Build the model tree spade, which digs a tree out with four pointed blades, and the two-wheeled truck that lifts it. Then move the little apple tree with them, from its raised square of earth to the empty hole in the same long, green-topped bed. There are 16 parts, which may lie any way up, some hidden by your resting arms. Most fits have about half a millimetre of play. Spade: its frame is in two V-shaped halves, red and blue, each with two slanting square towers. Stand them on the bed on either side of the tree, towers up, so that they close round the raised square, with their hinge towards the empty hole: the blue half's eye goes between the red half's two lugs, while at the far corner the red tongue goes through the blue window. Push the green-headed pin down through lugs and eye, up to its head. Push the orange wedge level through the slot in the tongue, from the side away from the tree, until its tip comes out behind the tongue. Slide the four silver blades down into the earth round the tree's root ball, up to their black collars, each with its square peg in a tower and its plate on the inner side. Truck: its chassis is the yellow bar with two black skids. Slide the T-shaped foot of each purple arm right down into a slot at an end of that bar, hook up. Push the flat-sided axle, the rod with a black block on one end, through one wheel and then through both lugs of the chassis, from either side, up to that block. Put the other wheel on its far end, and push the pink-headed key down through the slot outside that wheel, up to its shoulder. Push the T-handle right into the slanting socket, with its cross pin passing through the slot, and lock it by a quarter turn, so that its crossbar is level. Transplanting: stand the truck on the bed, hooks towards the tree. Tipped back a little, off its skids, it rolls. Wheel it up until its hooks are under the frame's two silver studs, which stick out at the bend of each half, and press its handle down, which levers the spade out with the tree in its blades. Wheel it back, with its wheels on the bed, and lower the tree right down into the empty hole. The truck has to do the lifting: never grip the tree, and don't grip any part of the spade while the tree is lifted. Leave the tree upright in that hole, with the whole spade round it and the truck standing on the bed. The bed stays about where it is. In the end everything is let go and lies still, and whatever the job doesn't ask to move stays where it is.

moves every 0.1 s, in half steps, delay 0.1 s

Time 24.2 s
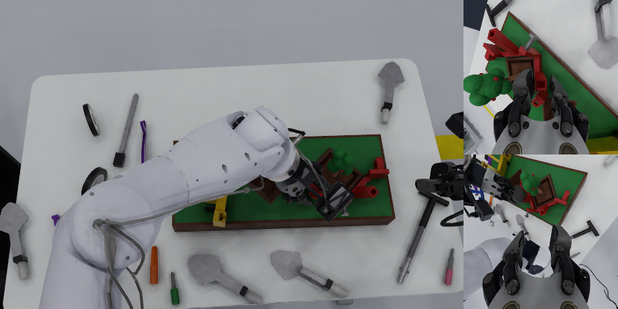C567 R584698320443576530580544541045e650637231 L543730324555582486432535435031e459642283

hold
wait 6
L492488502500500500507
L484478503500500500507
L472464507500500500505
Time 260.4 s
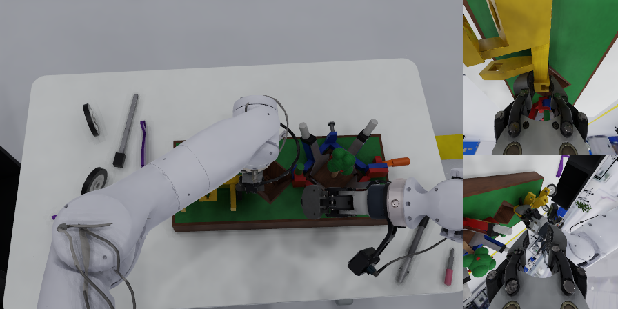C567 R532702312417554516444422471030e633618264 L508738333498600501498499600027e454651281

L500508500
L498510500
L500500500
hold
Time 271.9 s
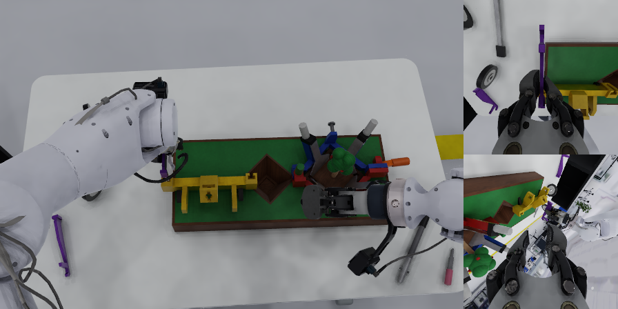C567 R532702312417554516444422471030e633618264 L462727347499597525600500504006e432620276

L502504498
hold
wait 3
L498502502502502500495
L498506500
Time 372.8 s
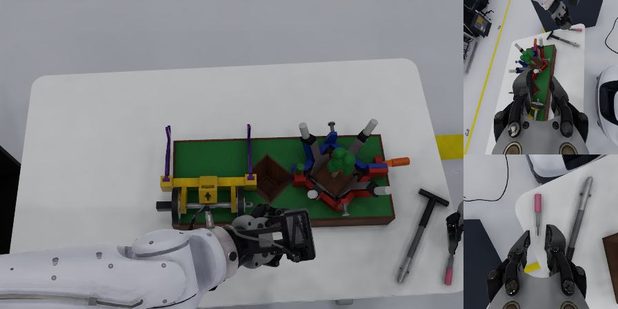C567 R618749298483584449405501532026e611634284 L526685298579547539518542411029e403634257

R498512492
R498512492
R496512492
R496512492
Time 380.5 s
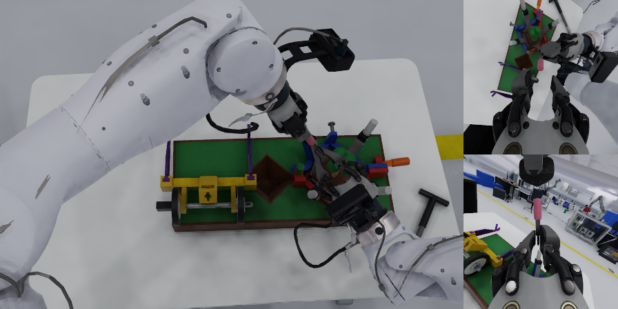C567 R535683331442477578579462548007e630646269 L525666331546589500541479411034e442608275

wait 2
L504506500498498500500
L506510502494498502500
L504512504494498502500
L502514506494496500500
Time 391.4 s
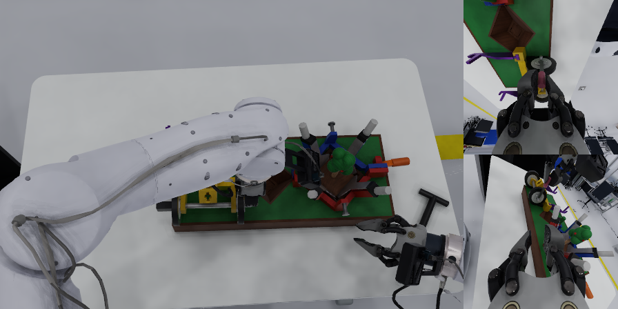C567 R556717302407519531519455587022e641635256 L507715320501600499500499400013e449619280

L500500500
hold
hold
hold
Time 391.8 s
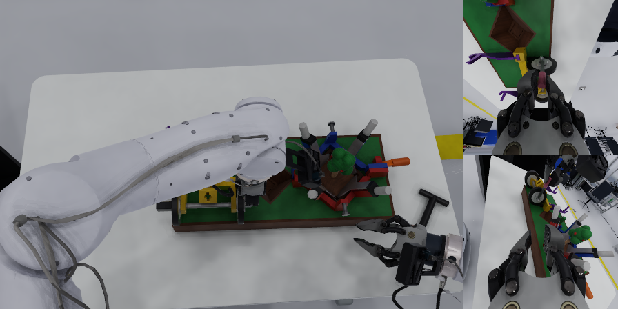C567 R556717302407519531519455587022e641635256 L507715321500600499500499400013e449619280

L500496500
L500488500
L500488500
L502494500
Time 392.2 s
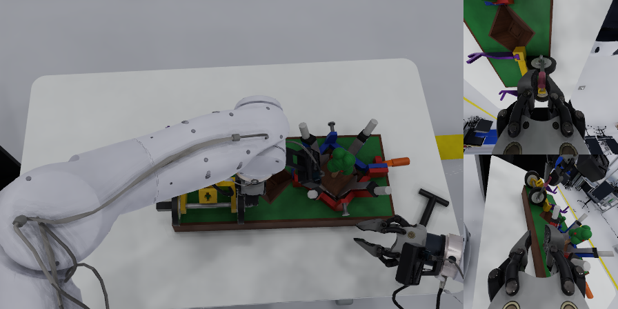C567 R556717302407519531519455587022e641635256 L507714320500600498500498400013e449618280

hold
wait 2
L500500502506498498490
L500502502512498497490
L500504500508500496490
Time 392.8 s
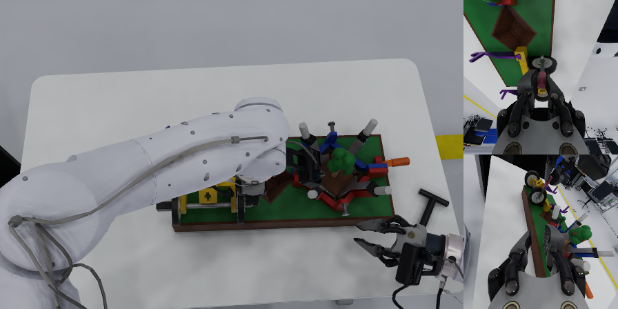C567 R556717302407519531519455587022e641635256 L507714321501600502501502400013e449618280

L498506498
L498508500
L498510500
L500510500
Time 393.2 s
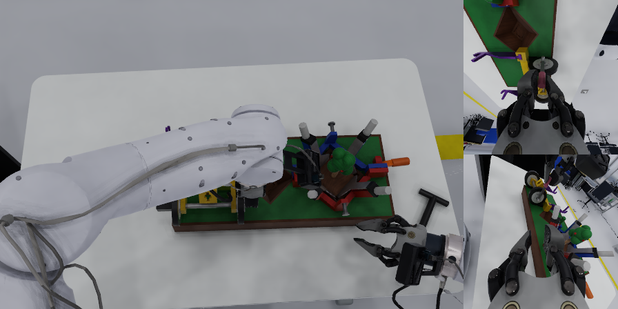C567 R556717302407519531519455587022e641635256 L507715321502600504500504400013e447617280

L500512500
L500500500
L500500500
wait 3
L500494500
L500484500
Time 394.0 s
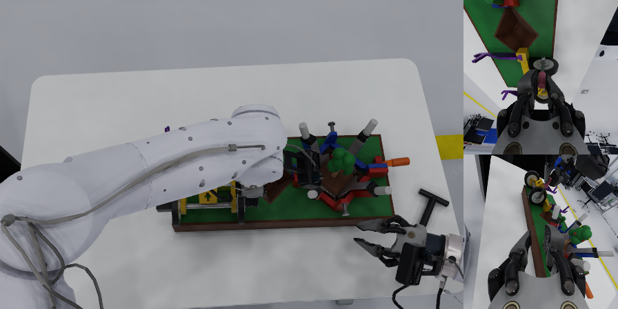C567 R556717302407519531519455587022e641635256 L507715321502600504501504400013e447617280

L500486502
L502494502
hold
hold
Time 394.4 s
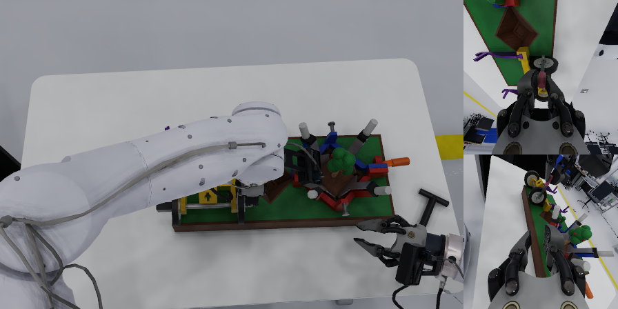C567 R556717302407519531519455587022e641635256 L507714321502600504501504400013e447617279

L498502498502500500490
L498504496504500500490
L498506496
L498508498
L498508502
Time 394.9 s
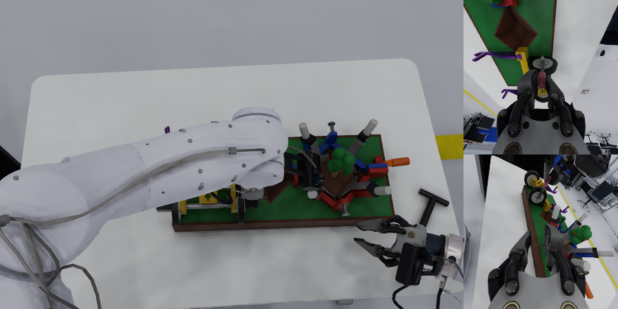C567 R556717302407519531519455587022e641635256 L507714320502600505500505400013e447617279

L500510500
L500508502
L500510502
L500500500
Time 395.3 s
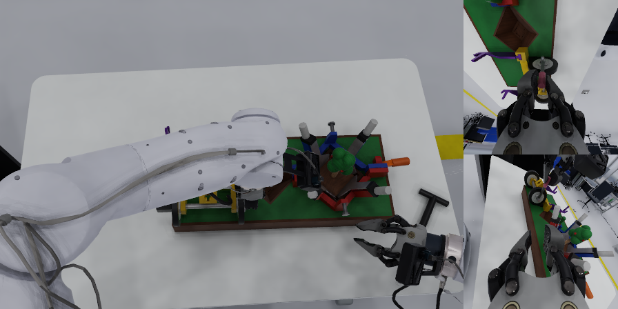C567 R556717302407519531519455587022e641635256 L507715320502600505500505400013e447617279

L500500500
hold
hold
hold
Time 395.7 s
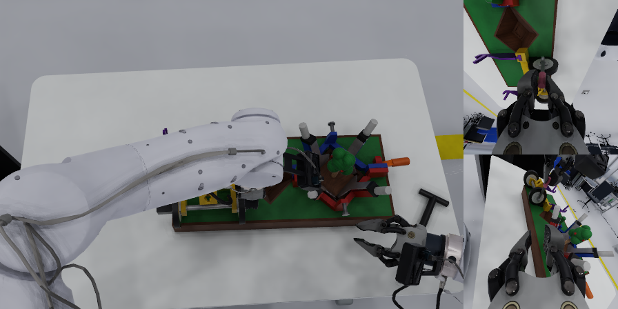C567 R556717302407519531519455587022e641635256 L507715320502600505500505400013e447617279

hold
L500492500
L500484500
L500486502
L502494500
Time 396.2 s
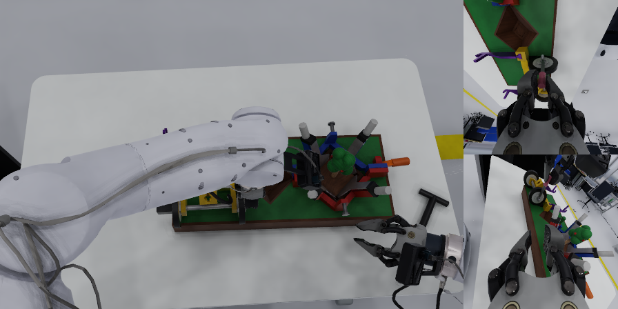C567 R556717302407519531519455587022e641635256 L507714320502600505501505400013e447616279

L500498500
hold
L500482500500508500490
L500466500500516500490
L502452504502526498490
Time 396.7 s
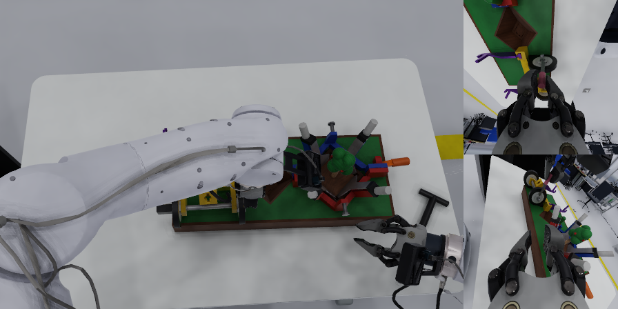C567 R556717302407519531519455587022e641635256 L507712320502600505496505400013e446615279

L502446502502534498490
L502450502502536498490
L504456502500536500490
L502464500500536500490
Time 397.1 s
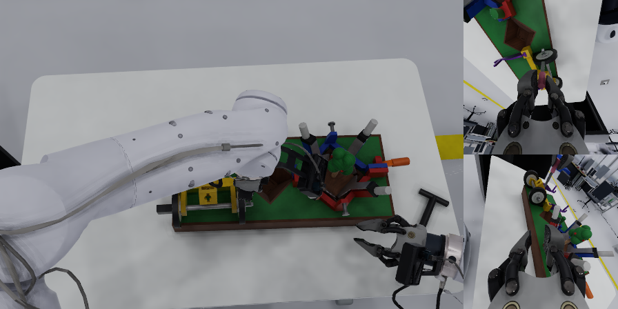C567 R556717302407519531519455587022e641635256 L507702320503600504472505404013e444611277

L504466504502534498490e482504497
L502472502500534498490e482508499
L504480498500536498490
L502484500500536498490
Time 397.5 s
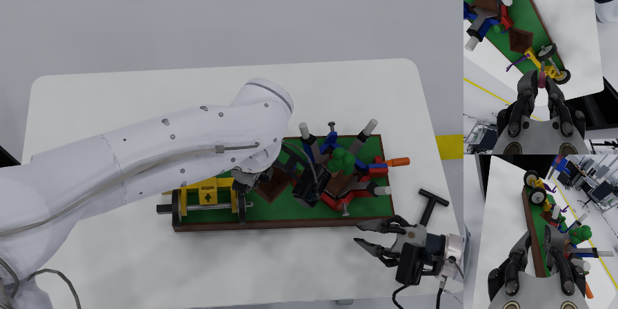C567 R556717302407519531519455587022e641635256 L507696320504600504447505415013e443609276

L504488498500536498490
L486486505504540506490e576400458
L480488505502542506490e550436468
L484496505502542506490e521474487
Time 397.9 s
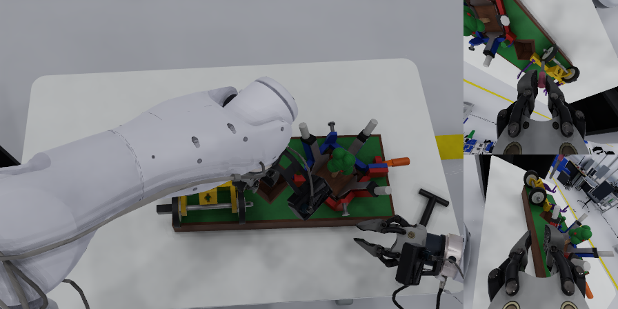C567 R556717302407519531519455587022e641635256 L509695319507600502428506431013e449599272

L490502506502538502490
L500508500500536500490
L502512496498534498490e512498501
L504518496498536498490e528488495
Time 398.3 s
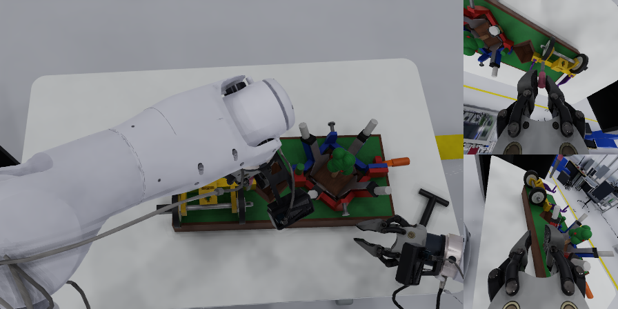C567 R556717302407519531519455587022e641635256 L508696320506600501411506455013e451598272

L494522504502536504490
L496528504502534502490
L500534500500536500490
L498538498498528500490e522508505
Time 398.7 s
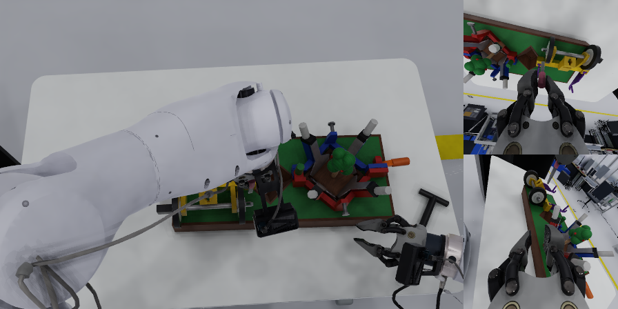C567 R556717302407519531519455587022e641635256 L508701320506600500402506481013e455598272

L498538498498518500490e522510507
L496532500500514502490
L498524500500512502490
L500520498500506500490
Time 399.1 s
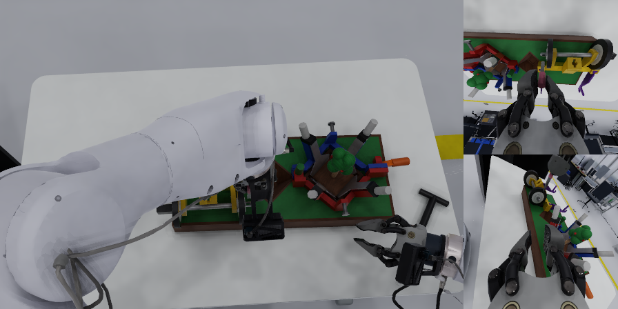C567 R556717302407519531519455587022e641635256 L508708320506600499400506495013e458600273

L500516500
L500516500500502500490
L500516500
L500516500
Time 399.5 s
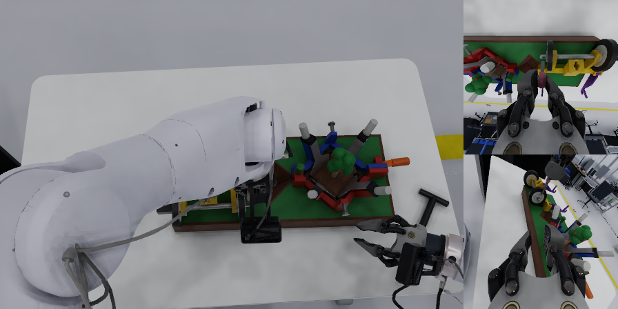C567 R556717302407519531519455587022e641635256 L508711319506600499400506497013e458602274

L500512500500502500490
L502506500
hold
hold
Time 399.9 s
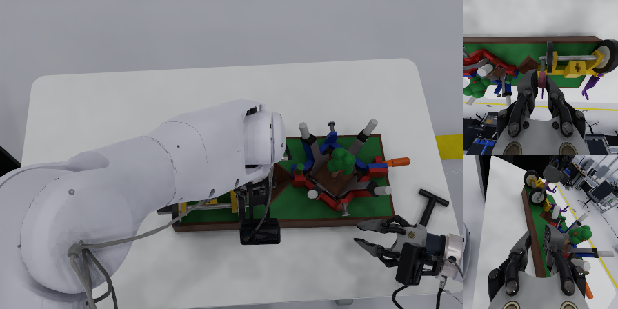C567 R556717302407519531519455587022e641635256 L508713319506600499400506498013e459603275

hold
L500504500498502502490
L500508500
L500510500
L500510500
L500508500
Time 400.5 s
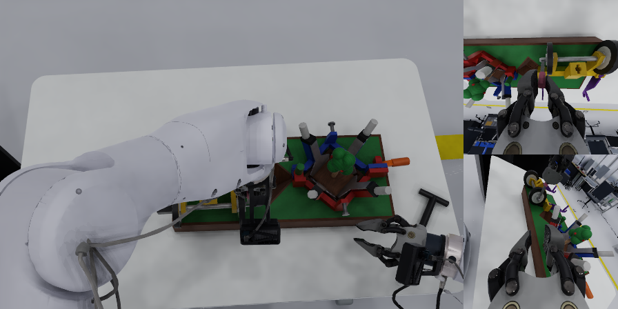C567 R556717302407519531519455587022e641635256 L508714319505600498400505499013e460604275

L500508502
L500508502
L500510500
L500512500
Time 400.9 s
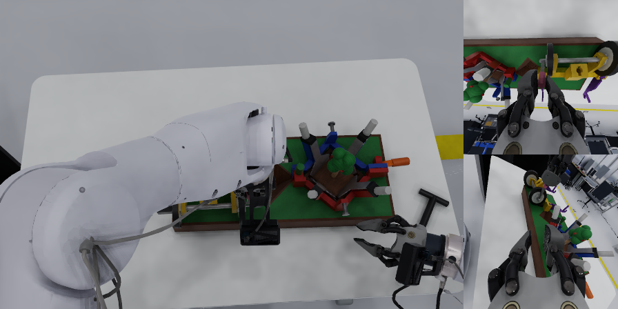C567 R556717302407519531519455587022e641635256 L508716319505600498400505499013e460605276

L500514500
L500514500
L500514500
L500512500
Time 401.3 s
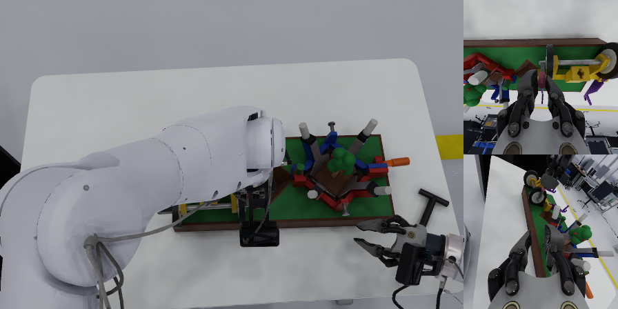C567 R556717302407519531519455587022e641635256 L508719319505600498400505499013e460607277

L500510500
L500510500
L500510500
L500508500
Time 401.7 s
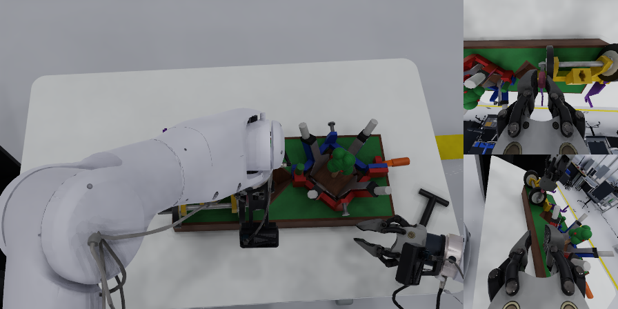C567 R556717302407519531519455587022e641635256 L508720319505600498400505499013e460608277

L500500500
hold
L500498500
hold
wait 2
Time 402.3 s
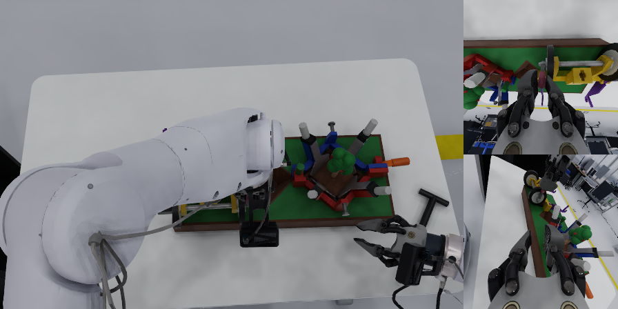C567 R556717302407519531519455587022e641635256 L508720320505600498400505499013e460608277

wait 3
L500500500500500500515
L500500500500500500515
L500500500500500500512
hold
hold
